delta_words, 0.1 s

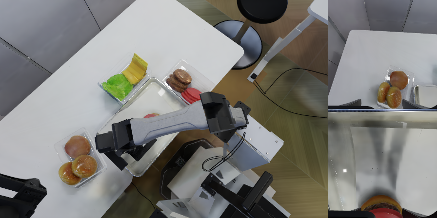R -74 712 78, 0 100 2, -75 -2 67, 74. L -338 468 -103, -57 69 45, 61 0 79, 74. Camera 765, 0 97 23, 100 0 0

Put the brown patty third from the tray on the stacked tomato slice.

R up 7 near 1 tipaway 0 open 1 L right 0 tipaway 0
